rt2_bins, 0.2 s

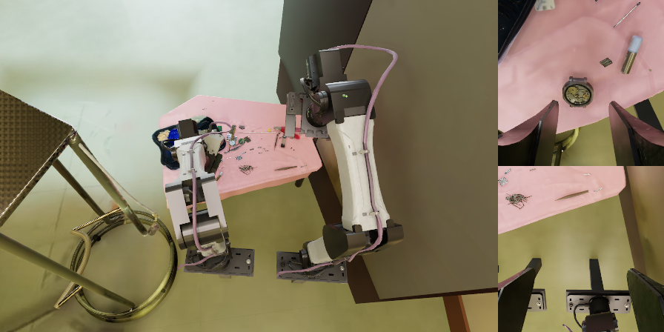R 275 -85 302, 48 1 -88, 1 -100 -1, 87. L 256 224 38, 28 -5 -96, -33 -94 -4, 48. Camera -136 42 906, 46 3 -89, 7 -100 0

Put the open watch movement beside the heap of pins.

0 128 128 128 128 128 128 0 128 128 122 126 133 128 115
